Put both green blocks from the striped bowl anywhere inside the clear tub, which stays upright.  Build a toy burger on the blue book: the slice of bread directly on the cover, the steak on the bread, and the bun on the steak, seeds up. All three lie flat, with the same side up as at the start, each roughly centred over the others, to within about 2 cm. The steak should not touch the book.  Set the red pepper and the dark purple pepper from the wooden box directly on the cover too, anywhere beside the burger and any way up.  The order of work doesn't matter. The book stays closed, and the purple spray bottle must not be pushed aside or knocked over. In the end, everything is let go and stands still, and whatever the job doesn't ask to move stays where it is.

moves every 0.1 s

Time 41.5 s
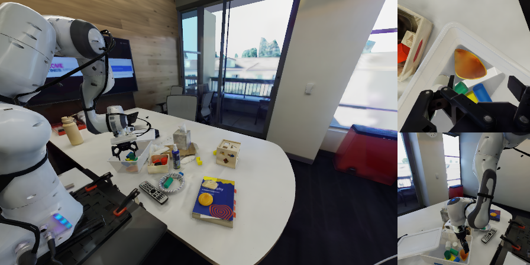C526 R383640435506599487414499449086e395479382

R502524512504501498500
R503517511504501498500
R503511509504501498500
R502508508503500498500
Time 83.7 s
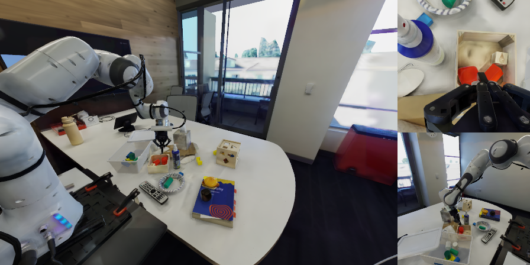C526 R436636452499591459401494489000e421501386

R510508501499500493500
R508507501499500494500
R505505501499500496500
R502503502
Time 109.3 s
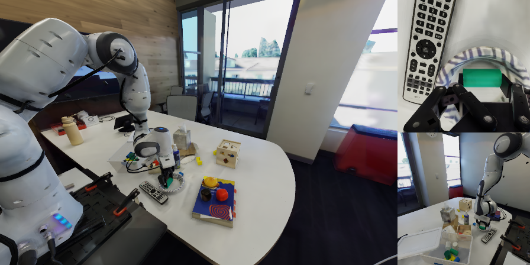C526 R454657401499600500534500594060e426490377

R499500500500499500460
hold
hold
hold
hold
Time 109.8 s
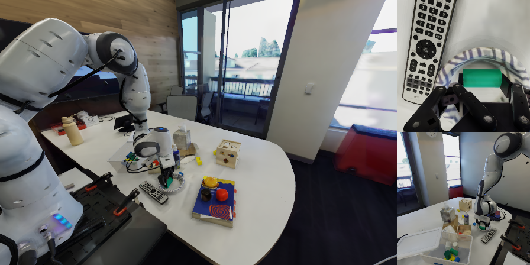C526 R454657402499600500534500594060e426490377

R500495499
R500490499
R500482499
R500474499
R499457499500496500490
R498443497499491500490
R494430495498486501490
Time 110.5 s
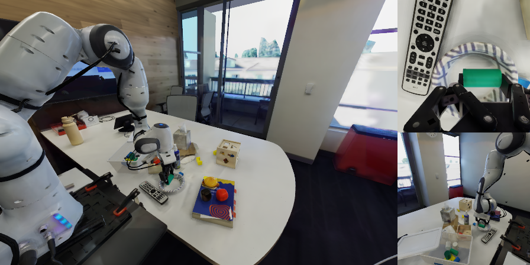C526 R456650403501600501529499596060e423485375

R490422494497482502490
R476429498497479502490
R465439500497478502490
R446455506497473502490
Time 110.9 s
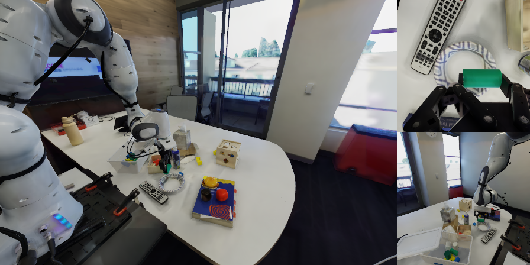C526 R454635406501600501513499599060e413472370

R433468511496468501490
R423475516496462501490
R419477519495457501490
R419477520495454501490
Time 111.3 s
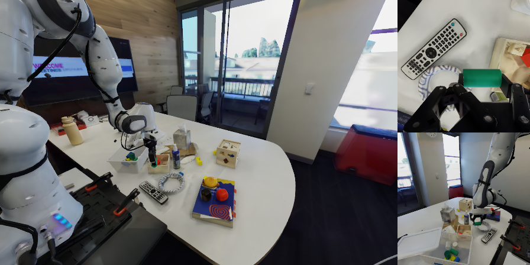C526 R434629414500600499477501597060e402467368

R422476521495453502490
R425475521496453502490
R427475521496452502490
R429475524496452502490
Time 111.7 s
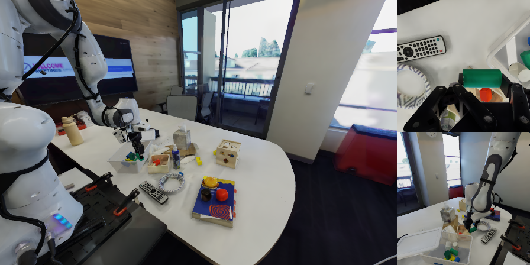C526 R407624424500600496430502571060e392464367

R430476526495453501490
R436479525495458501490
R443482524496462500490
R458495518496469500490
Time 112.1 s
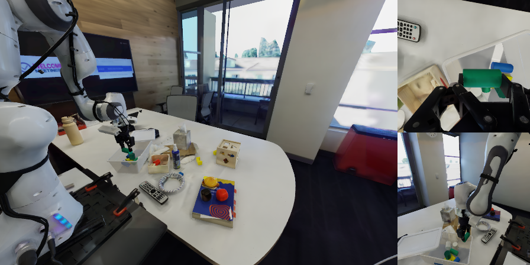C526 R385619433499600494407501536060e386464367

R471508512496474499490
R487531506496475499490
R498550502496474499490
R504568501496474499490
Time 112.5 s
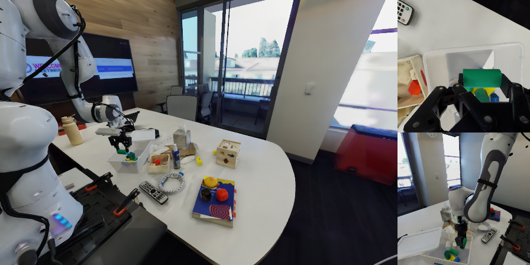C526 R378626435500600491401500511060e385469372

R506579502497474500490
R506575504498480500490
R505568505499486500490
R504550507500492500490
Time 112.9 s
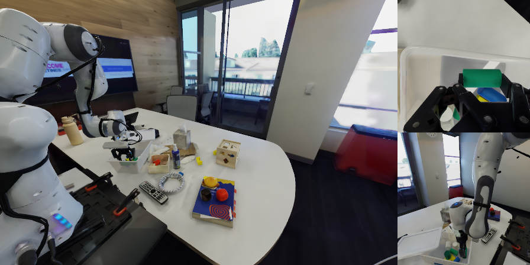C526 R379647433500599489400499492060e385483385

R504534508500495499490
R504521508501497499490
R505513507501497498490
R505508505
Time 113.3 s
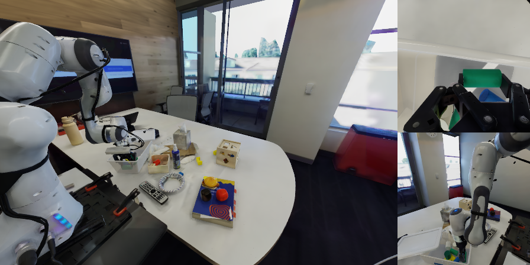C526 R379655434500599489401499490060e385490389

R506506503
R506504503
R506502502
R506500502
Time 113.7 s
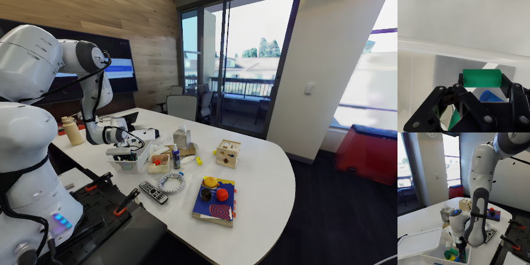C526 R378657435500599489401498490060e385492390

R506499502
R506499502
R506499502
R506499501
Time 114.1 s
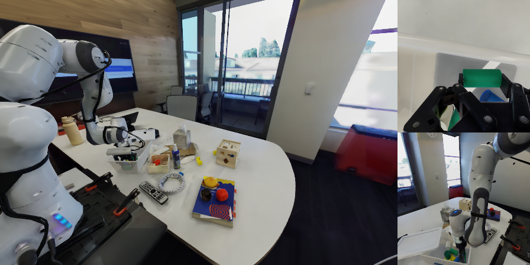C526 R379657435500599490401499488060e386492390

R505499501
R503499500
hold
hold
